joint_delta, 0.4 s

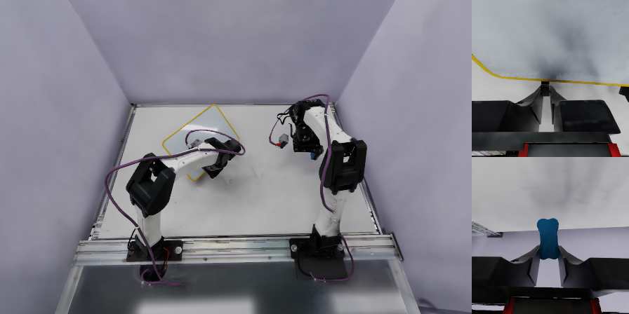R joints 8 118 104 -83 21 -73, 368 -346 129, -6 -37 -93, 99 -13 -1, 33. L joints -42 112 82 -61 -32 -93, 305 107 50, 34 40 -85, 77 -64 1, 13. Camera -109 9 853, 52 -1 -85, -2 -100 1

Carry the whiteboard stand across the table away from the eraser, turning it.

R500500500500500500490 L607493498422518380487
